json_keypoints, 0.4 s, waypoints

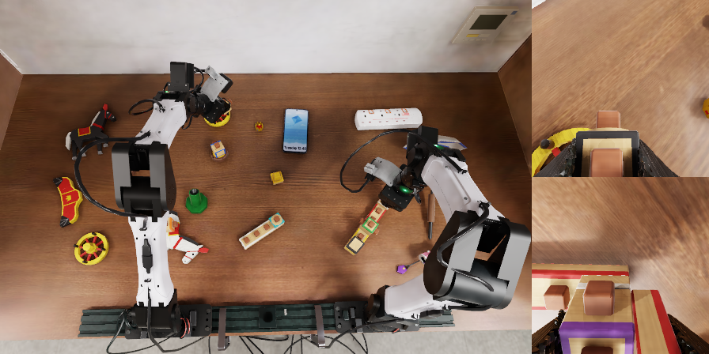R 293 -324 60, 4 -3 -100, 76 -65 5, 47. L 593 133 63, 49 -52 -70, -71 -71 3, 31. Camera 14 29 860, 39 -2 -92, -2 -100 1
{"right": {"points": [287.7, -320.3, 179.7, 267.2, -302.1, 58.2, 317.9, -345.9, 61.6]}, "left": {"points": [535.0, 195.2, 147.4, 575.4, 114.7, 64.1, 611.3, 150.5, 62.4]}}

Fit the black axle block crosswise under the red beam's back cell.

{"right": {"points": [287.6, -320.4, 179.6, 284.4, -317.1, 59.2, 300.4, -331.0, 60.3]}, "left": {"points": [511.7, 149.3, 171.6, 557.5, 71.9, 91.5, 573.5, 84.0, 91.5]}}
